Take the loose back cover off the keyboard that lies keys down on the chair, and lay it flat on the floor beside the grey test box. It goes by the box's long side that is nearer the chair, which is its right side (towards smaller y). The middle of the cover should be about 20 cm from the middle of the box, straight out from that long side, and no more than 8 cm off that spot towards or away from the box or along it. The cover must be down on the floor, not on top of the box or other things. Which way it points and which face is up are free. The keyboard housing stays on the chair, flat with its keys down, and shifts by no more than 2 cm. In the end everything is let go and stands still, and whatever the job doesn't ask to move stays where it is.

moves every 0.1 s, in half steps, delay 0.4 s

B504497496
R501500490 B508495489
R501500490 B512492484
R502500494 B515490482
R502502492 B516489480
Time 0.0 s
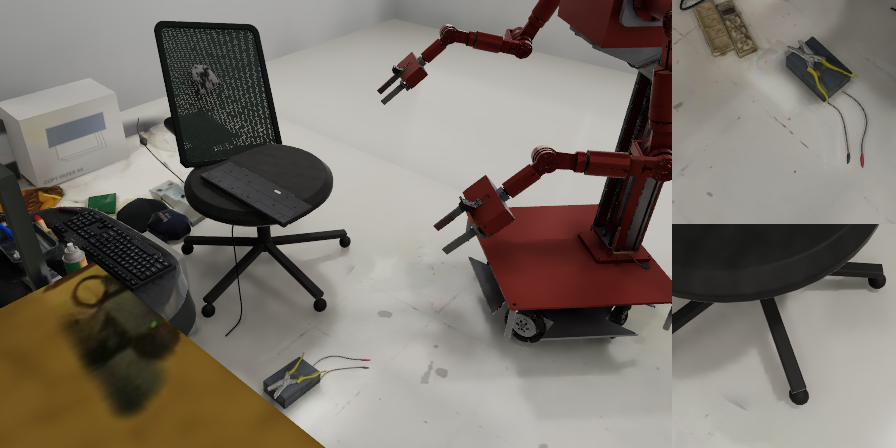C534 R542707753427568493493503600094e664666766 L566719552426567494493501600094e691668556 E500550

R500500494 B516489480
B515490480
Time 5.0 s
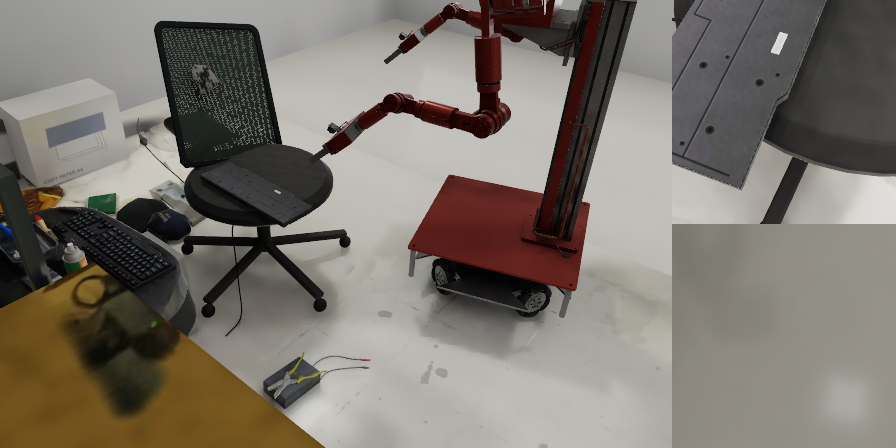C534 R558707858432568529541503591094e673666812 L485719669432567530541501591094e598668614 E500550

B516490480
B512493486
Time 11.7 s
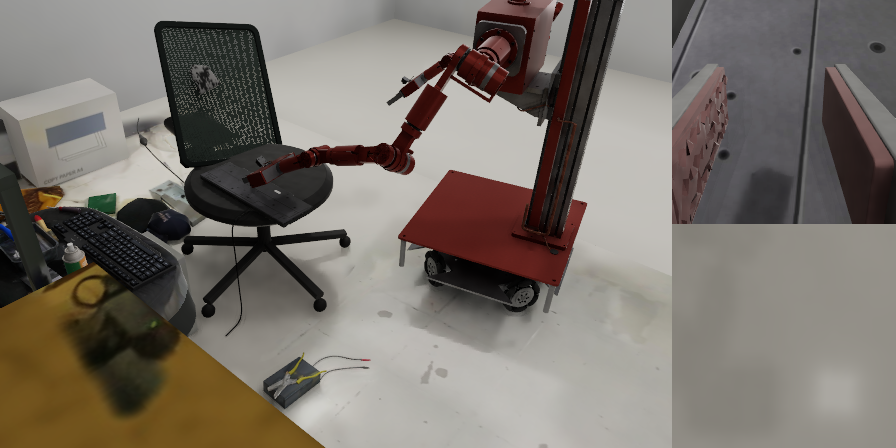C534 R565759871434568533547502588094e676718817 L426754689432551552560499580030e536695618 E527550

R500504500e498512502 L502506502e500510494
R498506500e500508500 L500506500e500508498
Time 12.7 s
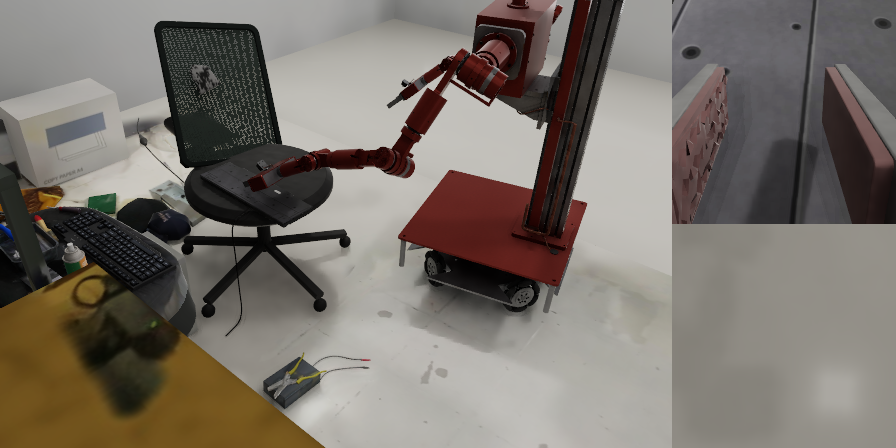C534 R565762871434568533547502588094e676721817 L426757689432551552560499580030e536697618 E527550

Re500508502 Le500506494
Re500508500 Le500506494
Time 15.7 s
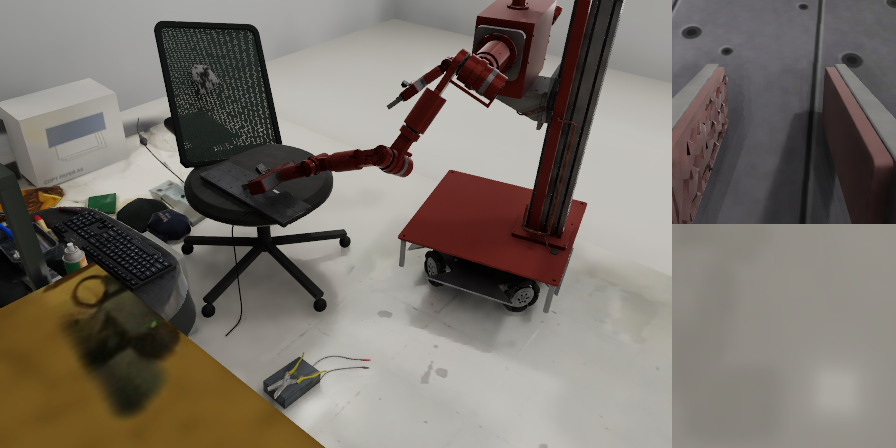C534 R565763871435568533547502588094e676721817 L425760690431549553560499580030e535697620 E527550

L531508469
L533508467
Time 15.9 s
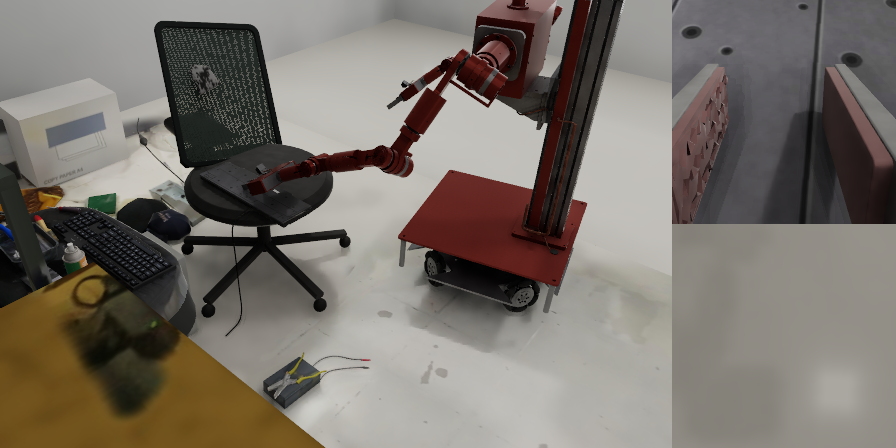C534 R565763871435568533547502588094e676721817 L426760689431549553560499580030e536698619 E527550

L533506467
L533506467
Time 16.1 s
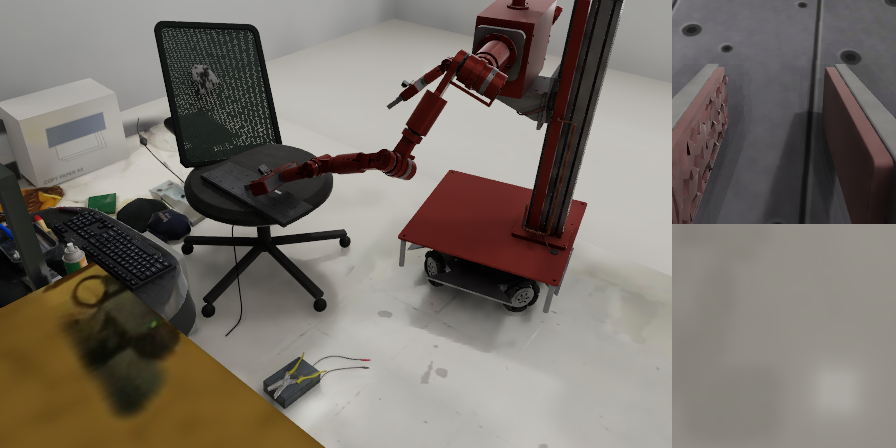C534 R565763872435568533547502588094e676721817 L428760688431549553561499580030e538699617 E527550

L531506471
L527506473
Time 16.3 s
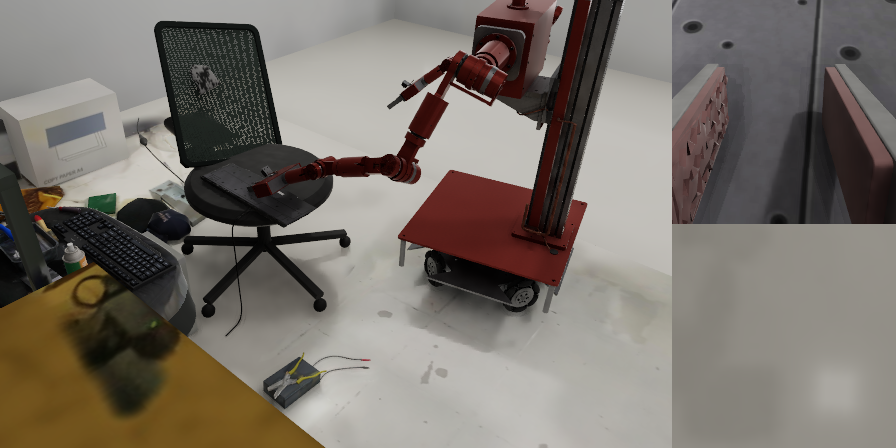C534 R566763872435568533547502588094e676721817 L432760684431549553561499579030e542702613 E527550

L519506481
L512506488
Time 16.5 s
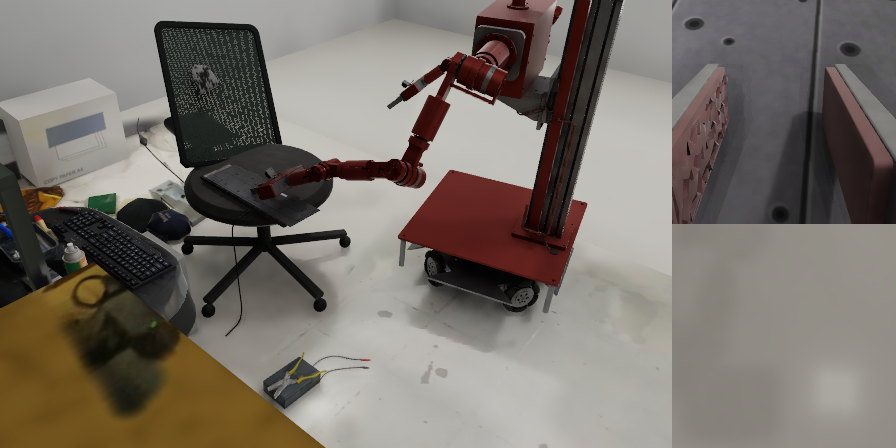C534 R566763872435568533547502588094e676721817 L435760681431549553561499579030e546703609 E527550

L506506494
L504506496
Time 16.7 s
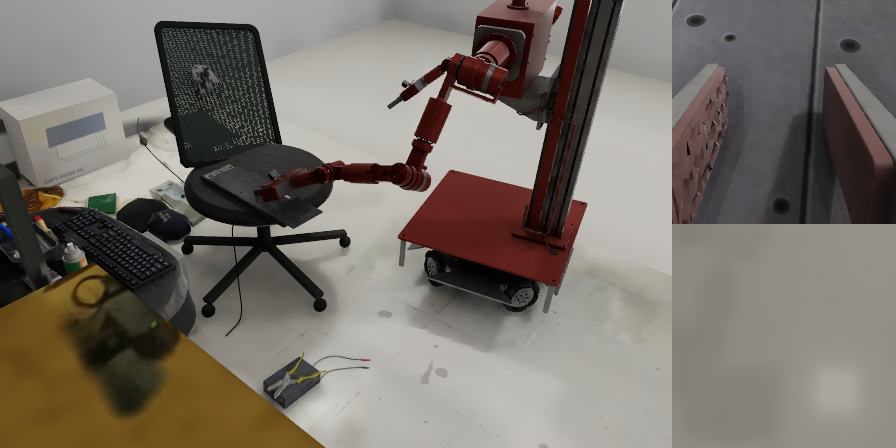C534 R566763872435568533547502588094e676721817 L437760679431549553561499579030e548704606 E527550

L502504498
L502504498
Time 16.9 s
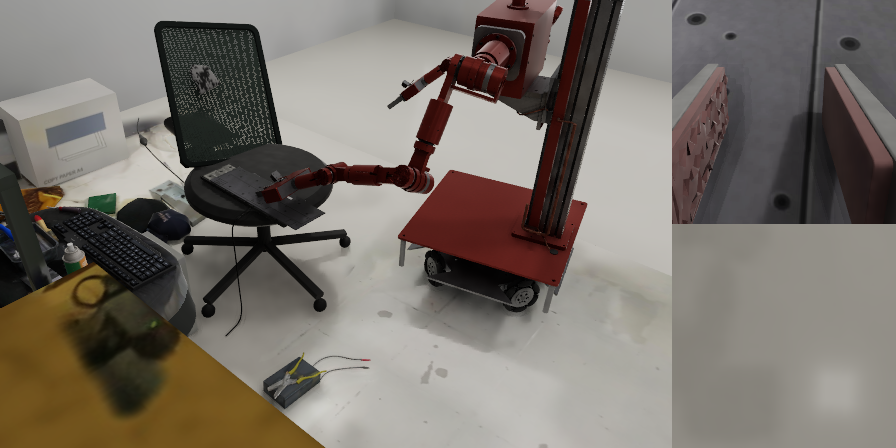C534 R566763872435568533547502588094e676721817 L439760678431549553561499579030e549704605 E527550

L502506500
L502506500
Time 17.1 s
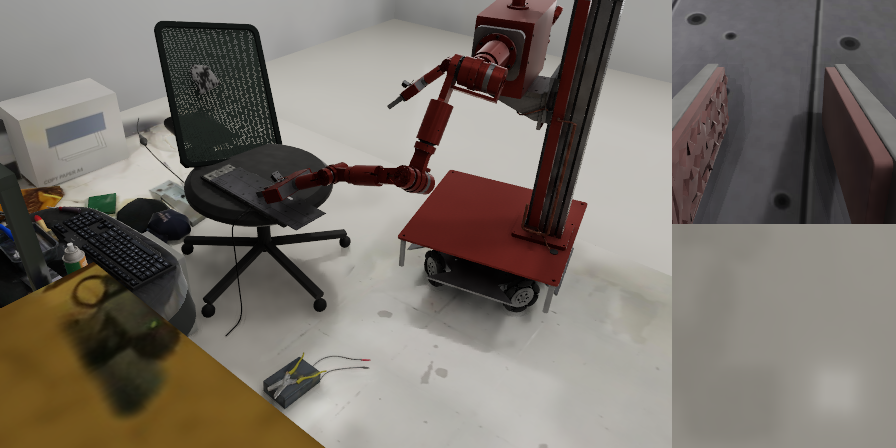C534 R566763872435568533547502588094e676721817 L439760677431549553561499579030e550704605 E527550

L502504498
L502504498
L502496498
L502486498502500498500
L512470488510498496500
L519452477516496493500
L544468453530492485500
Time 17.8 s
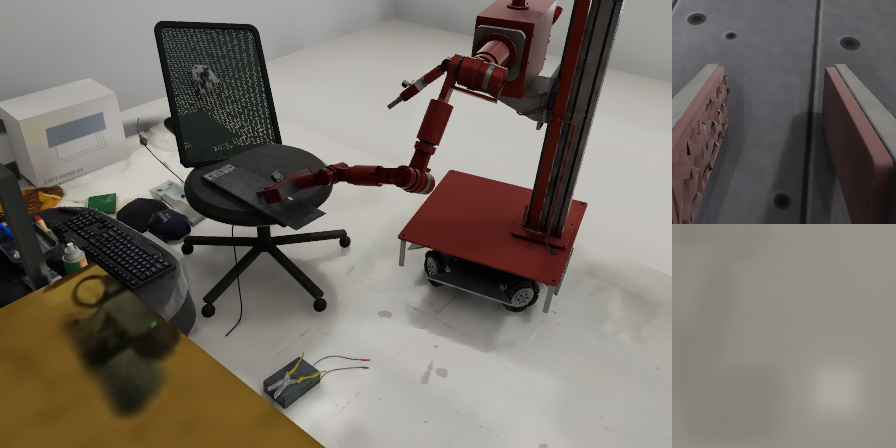C534 R566763872435568533547502588094e676721817 L439760677431550553561499580030e550704604 E527550

L568488432541490479500
L577500421545490476500
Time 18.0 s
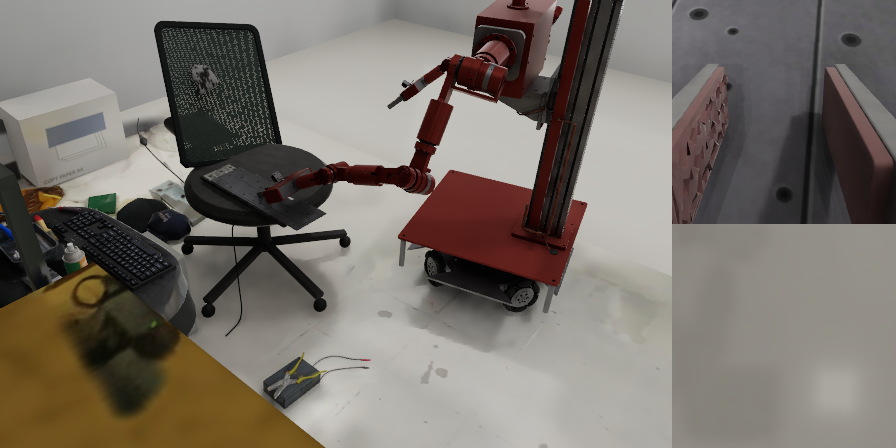C534 R566763872435568533547502588094e676721817 L441758676432550554560496580030e550703601 E527550

L576498423547490476500
L576500422547488476500
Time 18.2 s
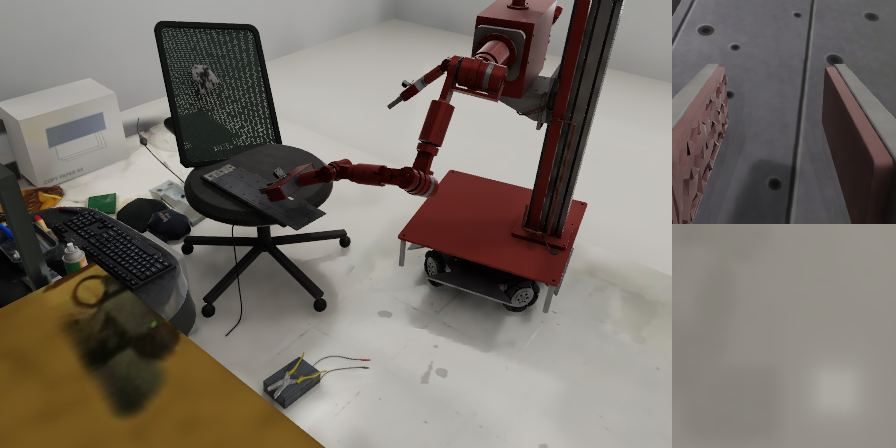C534 R566763872435568533547502588094e676721817 L445753673433546558558484580030e553700593 E527550

L576498422547488476500
L578500423547490476500
